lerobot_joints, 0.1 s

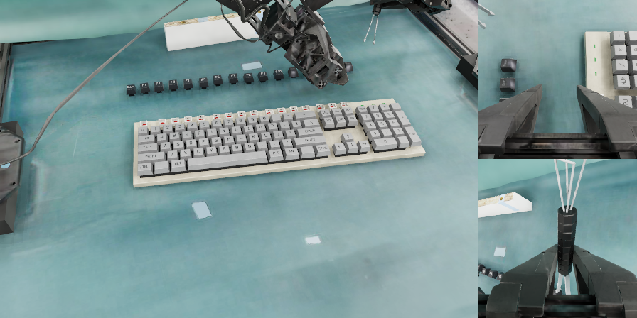R joints -28 -18 74 53 -30 8, 209 -253 109, 71 47 -53, 14 -83 -54, 11. L joints 12 36 2 116 -14 -105, 86 -134 53, -6 -73 -68, -100 8 1, 31. Camera -447 179 487, 65 -17 -74, -24 -97 1
{"right_j1.pos": -28.4, "right_j2.pos": -18.3, "right_j3.pos": 74.0, "right_j4.pos": 53.1, "right_j5.pos": -30.2, "right_j6.pos": 7.8, "right_grip.pos": 18, "left_j1.pos": 12.1, "left_j2.pos": 36.1, "left_j3.pos": 2.3, "left_j4.pos": 115.5, "left_j5.pos": -14.4, "left_j6.pos": -104.7, "left_grip.pos": 51}

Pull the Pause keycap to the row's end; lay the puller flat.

{"right_j1.pos": -35.5, "right_j2.pos": -17.6, "right_j3.pos": 71.4, "right_j4.pos": 44.7, "right_j5.pos": -22.2, "right_j6.pos": 16.9, "right_grip.pos": 0, "left_j1.pos": 8.9, "left_j2.pos": 29.6, "left_j3.pos": 10.7, "left_j4.pos": 104.0, "left_j5.pos": -10.8, "left_j6.pos": -95.2, "left_grip.pos": 53}
